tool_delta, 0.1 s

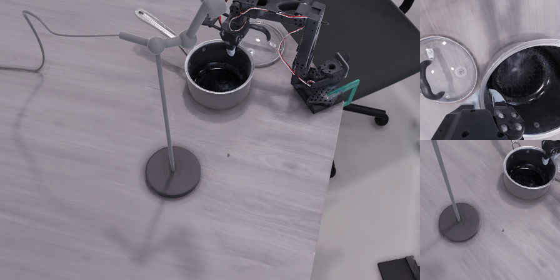R 53 924 794, -3 100 1, -52 -1 -85, 9. Camera 990, 0 86 51, 100 0 0

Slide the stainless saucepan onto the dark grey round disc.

R503501502500500500491
